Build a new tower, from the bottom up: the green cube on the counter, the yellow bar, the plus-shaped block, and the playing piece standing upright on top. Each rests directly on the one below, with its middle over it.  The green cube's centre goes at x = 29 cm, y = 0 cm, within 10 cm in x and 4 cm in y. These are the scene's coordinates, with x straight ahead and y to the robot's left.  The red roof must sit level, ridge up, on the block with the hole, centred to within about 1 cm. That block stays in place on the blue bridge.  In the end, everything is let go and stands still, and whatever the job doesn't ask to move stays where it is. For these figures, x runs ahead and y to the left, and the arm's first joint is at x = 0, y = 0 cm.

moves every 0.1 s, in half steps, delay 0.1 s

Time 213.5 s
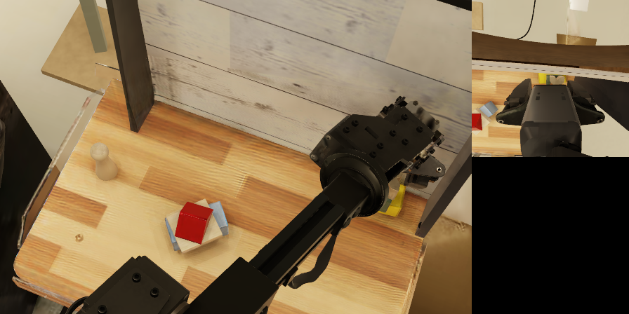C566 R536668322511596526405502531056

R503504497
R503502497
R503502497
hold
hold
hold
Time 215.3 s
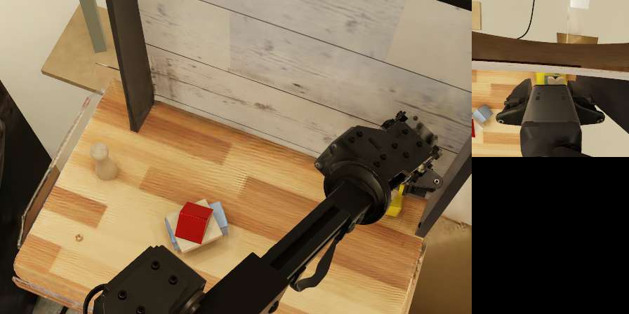C566 R537673321510596527405501532056

R498506501
hold
hold
hold
R498500499499500502460
R499500502500500500460
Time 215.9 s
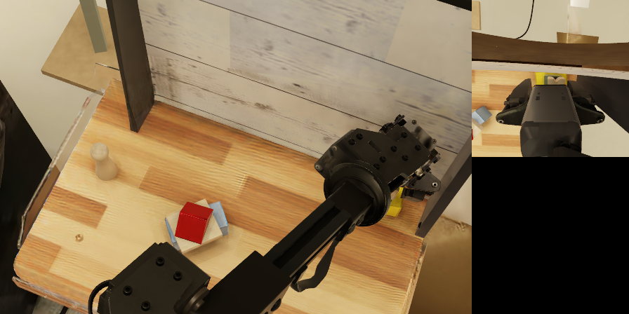C566 R537675321510596527405501533049

R498500501500500500474
R498500499499500502491
R500500500500500500491
R500500500500500500491
R497460510503498495490
R497418520509496488490
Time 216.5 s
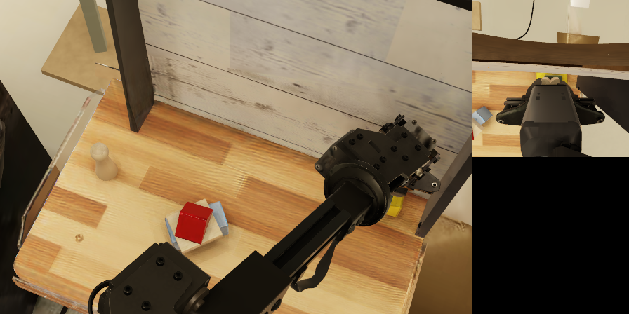C566 R537675321510596527406501533024

R487424495507500489490
R478438465503500495490
R469484451
R468520455498500501490
R468534457495498503490
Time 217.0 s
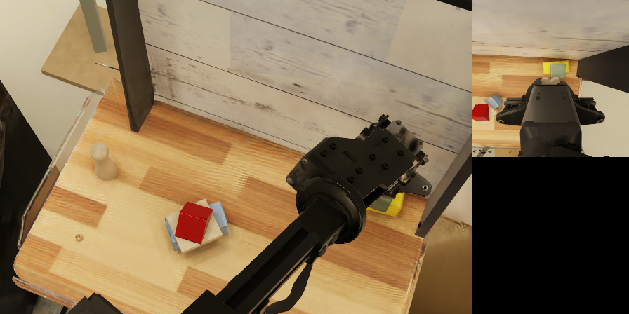C566 R531666316512595528406502533024

R471530461498498501490
R471534461
R471538461
R476534465
R480530472
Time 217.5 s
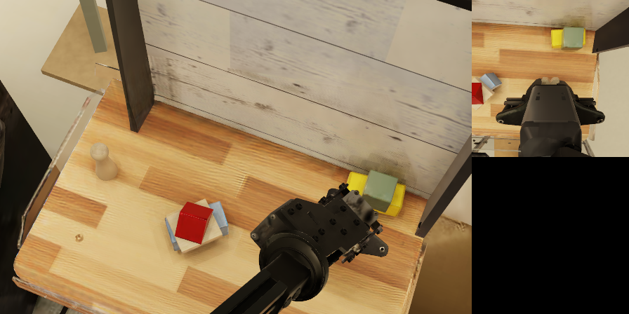C566 R523677306509596526405501532024

R487526478500502500490
R490526481
R496514491
R498512493
R498516491
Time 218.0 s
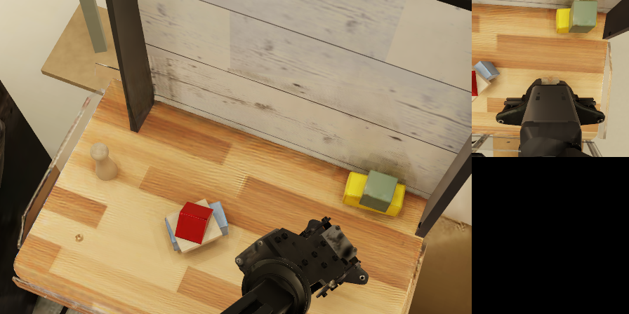C566 R520682302510596527405501532024

R496518491
R500512494
R501510496
R502512499
R503516497
